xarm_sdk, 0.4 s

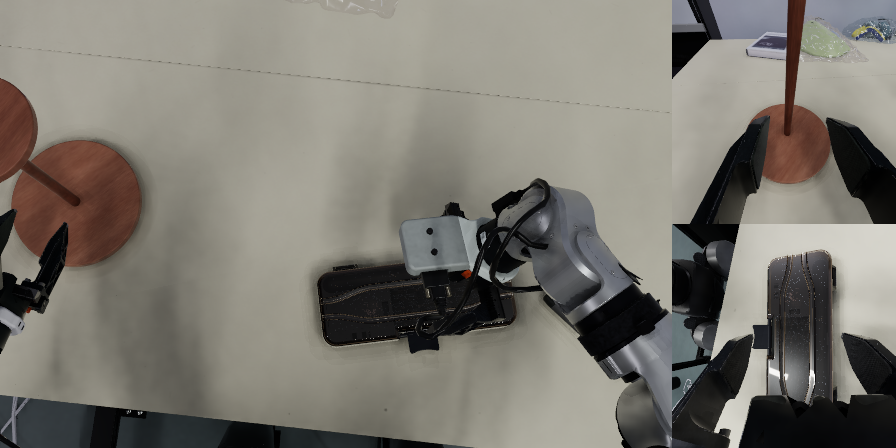R 260 -47 63, -33 51 -79, 94 27 -22, 84. L 266 343 102, 95 -14 -28, -14 -99 1, 49. Camera 146 30 833, 21 3 -98, 13 -99 0
right.set_servo_cartesian([260.2, -46.6, 62.9, -164.5, -34.5, 97.1])
right.set_gripper_position(850)
left.set_servo_cartesian([266.1, 343.4, 101.7, 177.1, -73.9, -5.2])
left.set_gripper_position(501)

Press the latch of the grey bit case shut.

right.set_servo_cartesian([266.1, -44.7, 66.3, -165.8, -35.2, 97.0])
left.set_servo_cartesian([264.8, 352.0, 103.4, 178.8, -73.8, -6.8])
left.set_gripper_position(512)
